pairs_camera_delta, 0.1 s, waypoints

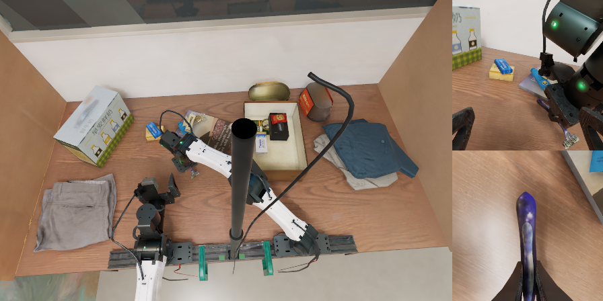R -161 58 1051, -10 28 95, 83 -51 24, 12. L -240 103 894, -7 -80 60, 97 -19 -13, 94. Camera 1007, -2 -47 -88

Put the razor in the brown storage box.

R: position x=+29 y=-33 z=-62 rotation rx=+3.1 ry=+2.9 rz=+3.4 grip=-4 | L: position x=+0 y=+0 z=+0
